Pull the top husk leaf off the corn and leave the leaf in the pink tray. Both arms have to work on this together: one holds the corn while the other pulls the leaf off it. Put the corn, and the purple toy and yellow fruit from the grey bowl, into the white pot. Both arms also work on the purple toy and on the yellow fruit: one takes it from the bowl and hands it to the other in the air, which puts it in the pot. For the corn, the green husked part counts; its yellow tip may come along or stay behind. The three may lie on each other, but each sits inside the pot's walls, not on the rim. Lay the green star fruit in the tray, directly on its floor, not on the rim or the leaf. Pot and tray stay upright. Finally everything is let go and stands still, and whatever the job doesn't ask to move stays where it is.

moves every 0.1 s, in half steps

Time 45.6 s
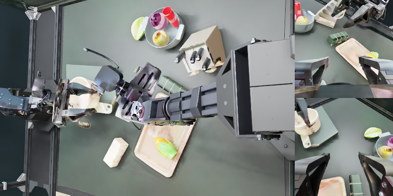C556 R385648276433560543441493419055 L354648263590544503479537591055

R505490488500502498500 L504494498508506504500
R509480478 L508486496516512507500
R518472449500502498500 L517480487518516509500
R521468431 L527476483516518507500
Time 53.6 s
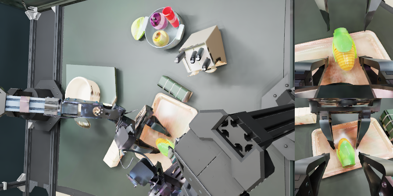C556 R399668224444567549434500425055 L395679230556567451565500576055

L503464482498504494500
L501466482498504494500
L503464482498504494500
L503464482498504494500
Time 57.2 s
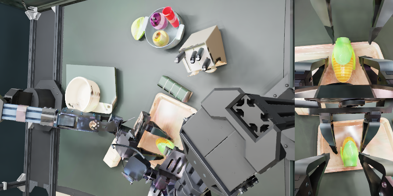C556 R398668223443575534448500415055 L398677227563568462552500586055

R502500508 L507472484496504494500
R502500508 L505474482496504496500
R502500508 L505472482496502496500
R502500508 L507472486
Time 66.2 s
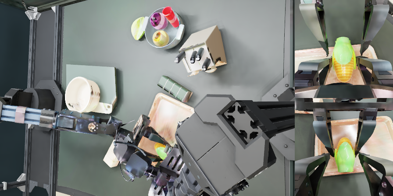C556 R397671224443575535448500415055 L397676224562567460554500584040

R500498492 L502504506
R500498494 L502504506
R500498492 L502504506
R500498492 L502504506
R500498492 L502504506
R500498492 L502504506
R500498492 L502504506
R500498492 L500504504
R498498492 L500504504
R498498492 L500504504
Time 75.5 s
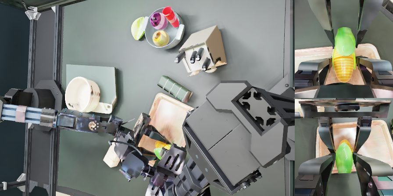C556 R398666225443575534449500414031 L398676226563567460553500585040

R507468488 L500498496
R511460485 L500498496
R507470488 L500498496
R504484490 L500498496
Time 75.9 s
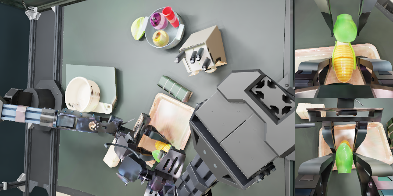C556 R400661224443575534449500414031 L398676226563567460553500585040

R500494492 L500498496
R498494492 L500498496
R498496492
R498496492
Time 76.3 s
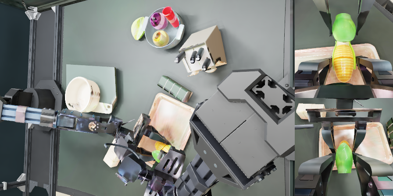C556 R400661224443575534448500414031 L398676225562567460554500584040

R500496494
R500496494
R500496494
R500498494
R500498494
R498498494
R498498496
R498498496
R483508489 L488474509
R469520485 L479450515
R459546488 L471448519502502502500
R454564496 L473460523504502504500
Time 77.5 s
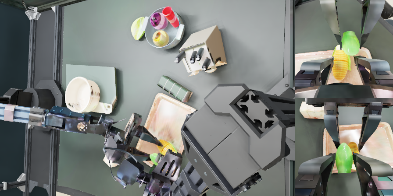C556 R395665221442575533450499414031 L395668225562567459555501584036

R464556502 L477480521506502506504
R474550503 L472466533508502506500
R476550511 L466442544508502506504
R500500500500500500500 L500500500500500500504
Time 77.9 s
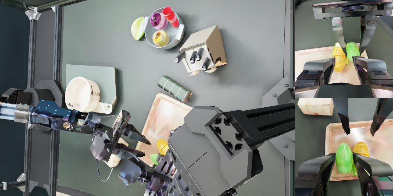C556 R391672219441575532451499413031 L390662228559570460556500583029

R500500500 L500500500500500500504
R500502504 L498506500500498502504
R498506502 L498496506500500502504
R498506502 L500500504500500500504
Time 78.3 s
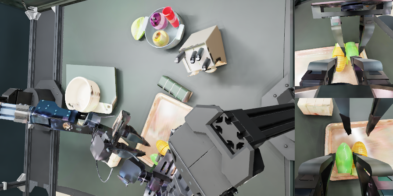C556 R391672220442575532450499413031 L390662227558570459557500582022

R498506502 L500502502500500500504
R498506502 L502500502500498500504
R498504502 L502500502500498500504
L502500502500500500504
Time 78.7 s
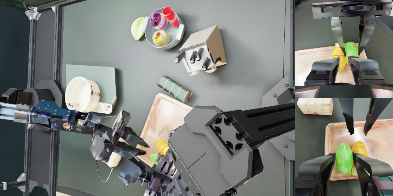C556 R391672219442575532450499413031 L390662227558570459557501583013

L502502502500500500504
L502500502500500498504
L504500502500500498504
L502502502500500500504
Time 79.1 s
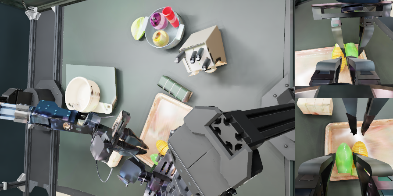C556 R391672219442575532450499413031 L390662227559570459557501582006

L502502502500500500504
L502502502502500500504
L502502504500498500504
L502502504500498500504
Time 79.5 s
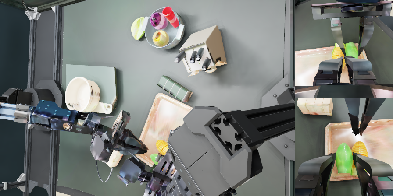C556 R391672220442575532450499413031 L390662227558570459557501582000

hold
L502500504
L502500504
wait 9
R504476498 L500498502502500502500
R508454494 L498496502504500506500
R525448515 L498492502506502506500
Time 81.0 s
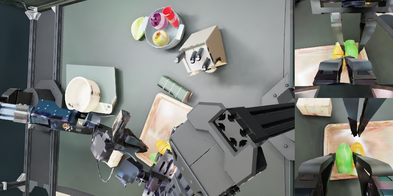C556 R392669220443575533450500413031 L390662228557572461555502583000

R543456530498502504500 L496490502506504504500
R546474532 L498492500504504502500
R540490546500504500500 L498488500506504504500
R537500560500504500500 L496488500506504508500
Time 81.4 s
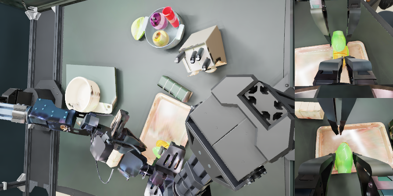C556 R399665227443575534449500414031 L389661229554575462556501583000

R534502576500506500500 L494484502508504508500
R523502555500506502500 L496488500506504506500
R507514554 L498490498506504504500
R497526560 L498490498506504504500
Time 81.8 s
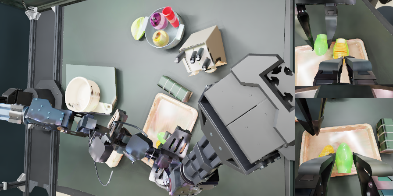C556 R401665236443574535447500415031 L388659229551578464557501582000

R494532578 L496490498506504506500
R493542570 L498490498504502504500
R493554556 L500492498
R499558530 L500496496
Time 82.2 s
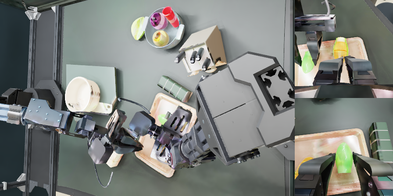C556 R398673249443574536446498416031 L388659229548580465557501582000

R505550514 L502496496
R508532502 L502494496
R508518502 L500496496
R508510504502500496515 L500496496
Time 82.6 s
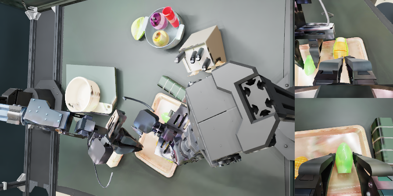C556 R398677249442574535447499415033 L388658229548580465557501582000

R508508504500500498515 L502496498
R508508502500502498510 L502496498
R508508504 L500496498
R508506504 L502496498
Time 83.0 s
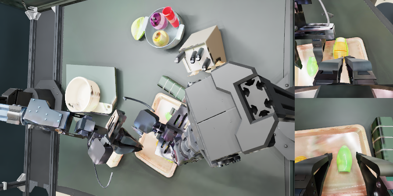C556 R398677249443574535447499415045 L388658229548580465557501582000

R508506504 L502496498
R508504504 L502496498
R508506502 L500496496
R508506502 L502496498
R506506504 L502496498
R506506504 L502496498
R518478495 L500496496
R529452489 L502496498
R528432503494510498500 L500498498502502498540
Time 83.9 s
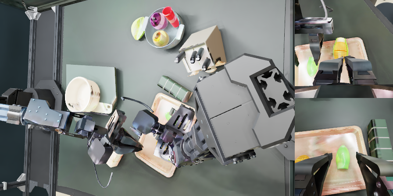C556 R401672249444575536446500416045 L388658229548580465557501582005

R525430519488518499500 L500496496500502498540
R515446525488520499500 L500498496500502500540
R504450538486526499500 L500498498500502500524
R496448548484532497500 L500498498502502498511
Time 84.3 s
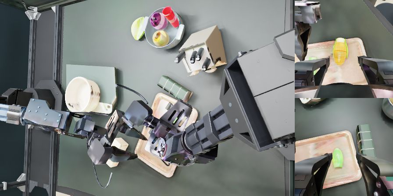C556 R403663254450578537437496423045 L388658229548580465557501582052

R494456544486528499500
R488458549484530499500
R484458553482532499500
R486466545486526499500 L498502496
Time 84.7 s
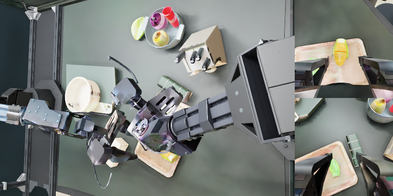C556 R401656264458583538423491436045 L388658229549580465558501582053

R484466549486528499500
R480464551482530499500
R484472543486524501500
R482478549486528499500 L514516497504502508500
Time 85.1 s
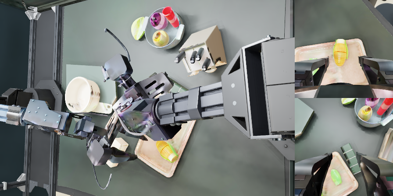C556 R399650272465586537414487451045 L388657229549580465558500581053

R478476553482532497500 L528532493511502516500
R475474565480538495500 L536548490513502521500
R477478569480540495500 L536554490515504523500
R477482563480538497500 L524538493511502516500
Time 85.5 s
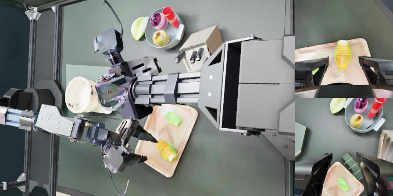C556 R396647284476591533405485473045 L394663227540587470559501580053

R479484561478538497500 L510524498506500508500
R483490559478538497500 L504512500
R485494557480538497500 L502510500
R484498553480538497500 L502510500
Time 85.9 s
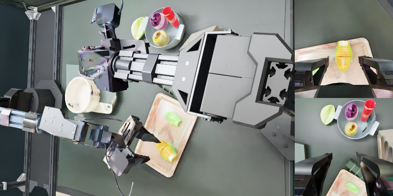C556 R393646295486596526401486498045 L394664227539588472560500580053

R486502549480540497500 L502510500
R492508544478540499500 L500512500
R494510542480540499500 L502512500
R498514540480540497500 L502512500
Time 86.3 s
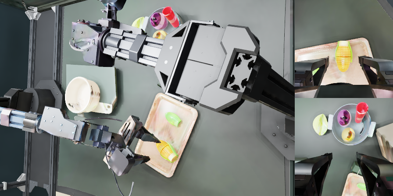C556 R393648303494599515403490523045 L394664227539588472560500580053

R500518536480540497500 L502512500
R501522528480538499500 L502510500
R505524522482534499500 L502510500
R505518514486526499500 L500508500
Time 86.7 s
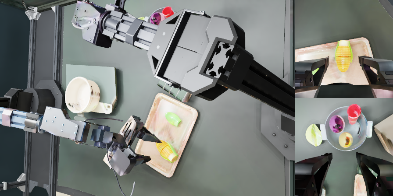C556 R394653308499600505410497544045 L395665227538588472559500580053

R502516508492518500500 L500504500
R498512504496512502500
R498512502496508502500
R498512502496508502500
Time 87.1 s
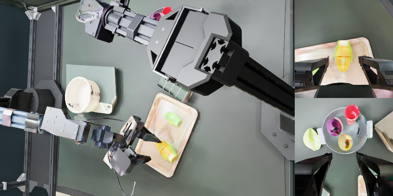C556 R394656310499600501414499550045 L395665227538588472559500580053

R500514502496508500500
R502514502498506500500
R502510500
R502506496
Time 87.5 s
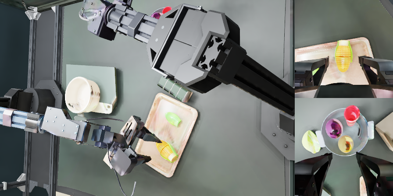C556 R394658310499600500415499552045 L395665227538588472559500581053

R500502496
hold
hold
hold
hold
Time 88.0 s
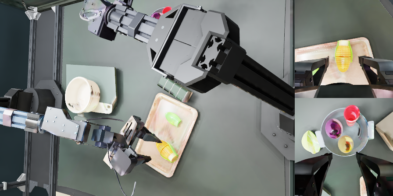C556 R394658310499600500415499553045 L395665227538588472559500581053

R500498496
hold
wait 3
R500512498 L504510498
R500524498 L506520496
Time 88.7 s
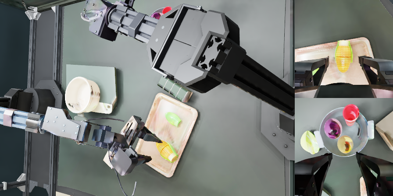C556 R395660310499600500415499553045 L395666227538588472559500581053

R500526500 L506524496500502500500
R502522500 L504516494
R502520500 L504512496
R502520502 L504512494
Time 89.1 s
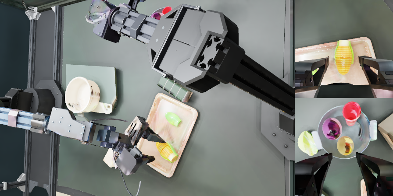C556 R394662310499600500415499553045 L396669227537588472559501581053

R502522502 L504512494
R504522502 L502514494
R504522502 L502512494500504500500
R502520504 L502512496
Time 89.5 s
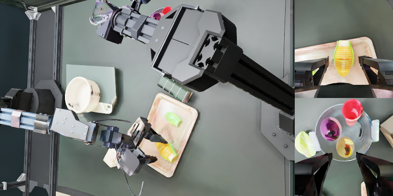C556 R394666309499600500415499553045 L396671226537588472560501580053

R502512504 L502506496
R504508502 L500504498
R504506504
R504504504
R502504506
R502504504
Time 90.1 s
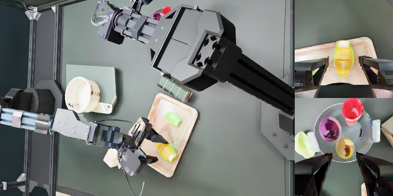C556 R394667309499600500415499553045 L396672226537588471560501580053

R502504504
R502504504
R502504504
R504504504
R502504504
R502502504
R502504504
R502504504
R504516504 L502508498
R504528504 L504516498
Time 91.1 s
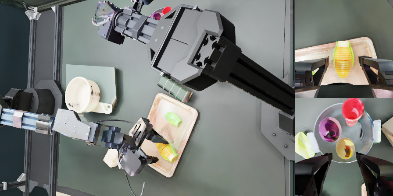C556 R394668309499600500415499553045 L396673226537588471560500580053

R504524504 L504512498
R504524504 L504510498
R502524502 L506508496
R504524502 L506510498
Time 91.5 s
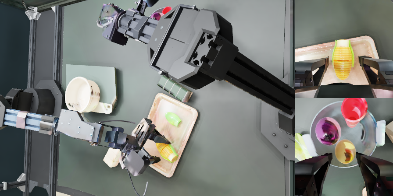C556 R394671309499600500415499553045 L397675225537589471560501580053

R504520504 L506508498
R504514504 L506506496
R504508504 L508508496
R504506504 L508510496
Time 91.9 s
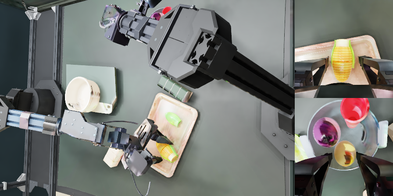C556 R395673309499600500415499553045 L397678225536589472560501580053

R504506504 L508504496
R504506504 L506498498
R504506504500502498495 L504494500
R504504504500502498495 L504494500
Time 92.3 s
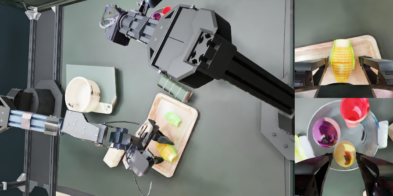C556 R395673309499600500415499553043 L397679225536589472561501580053

R502502504500502500490 L504494500
R502502504500500500490 L504494500
R502502504500500498490 L504494500
R502502504500500498490 L504494500
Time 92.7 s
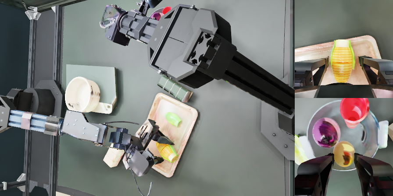C556 R395673309499600500415499553033 L397679225537589471561501580053

R502502504500500500495 L504496500
R502502504500500500495
R502502504500500498495 L502498500500500500495
R502502504500500498505 L500500500500500500495
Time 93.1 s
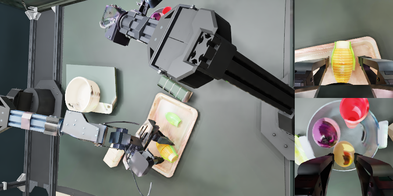C556 R395673309499600500415499553033 L398678225537588471561500580051

R502502504 L500500500500500500490
R502502504 L500500500500500500490
R502502504 L498502500500500500490
R502502504 L500500500500500500490
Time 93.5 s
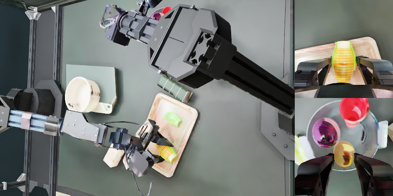C556 R395673309499600500415499553033 L398678225537588471561500580042

R502502504 L498500500500500500490
R502502504 L498500500500500500490
R502502504 L498500500500500500505
R500502502
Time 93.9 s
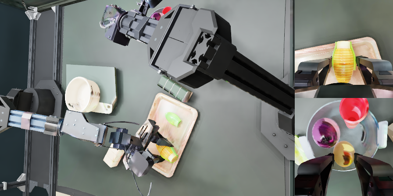C556 R395673309499600500415499553033 L398678225537588471561500580041

hold
hold
R502504502
R502504502
R502504502
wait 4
R500470500 L498472500
R500436500 L500440500
R496404502 L504412500
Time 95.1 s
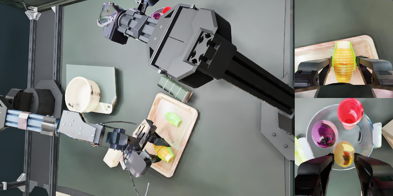C556 R396670310502600499416503554033 L396674225535589472561501579041

R492380502500500506500 L512392499
R488384499495498518500 L512392499
R484398495487496529500 L512396499
R482412495482496537500 L504398502500500496500
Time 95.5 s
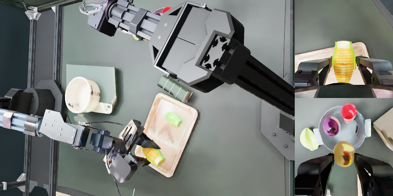C556 R395655309495600493414499552033 L396659225535589471561501579041

R478416495478498541500 L498394508500502498500
R474422493480498539500 L477408521502504500500
R470426491484496537500 L462424534
R469430489486496535500 L454438544502502500500
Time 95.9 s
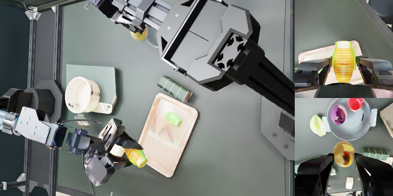C556 R392647309477595480415490551033 L391645226533590471564501577041

R469430489486498533500 L446456553
R469430489486498533500 L441468555502502502500
R467428490486496533500 L439472555502502502500
R467428488486496533500 L437476555
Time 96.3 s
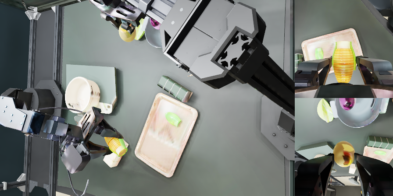C556 R388640307464588470416483551033 L380639234531591472567500575041

R465430488486496533500 L436482553502500502500
R465432488486496533500 L437486555502500504500
R465434486484496533500 L437490555
R463438486484496533500 L435494555502500504500
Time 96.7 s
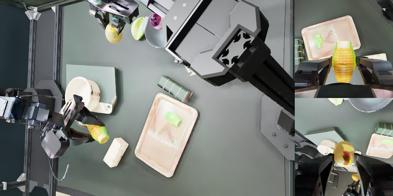C556 R383631305451578461418474552033 L367636242530591472568500573041

R463442488484496533500 L435496555
R463446486483496531500 L434498553502500504500
R463448488483496531500 L434502553
R463450486481496531500 L434504553502500506500
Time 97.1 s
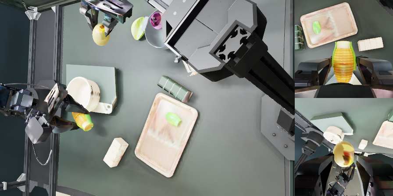C556 R378626303441565452421468553033 L355634250529592473569499572041

R465452486481496531500 L434508553
R465452488483498531500 L434512553500500506500
R467452488484496533500 L434514551500500506500
R469458487484496533500 L434520551502500506500
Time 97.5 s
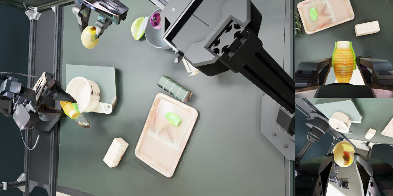C556 R373621302433550445426461555033 L342634259527593474571499570041

R471462489481496531500 L434524551502500506500
R473466489481498531500 L436528549502502508500
R475472487481496531500 L440540547500502510500
R479476487481496529500 L448548541500502510500
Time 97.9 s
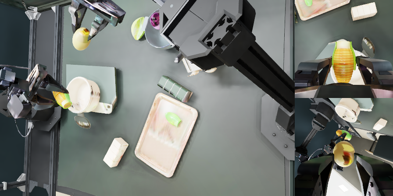C556 R369619301428533439431456557033 L331638266525594476574498568041

R481480489483498525500 L458550534500500510500
R486480493487498521500 L469540527500498508500
R490484492487498521500 L485540517500498506500
R492488492487498521500 L495540512
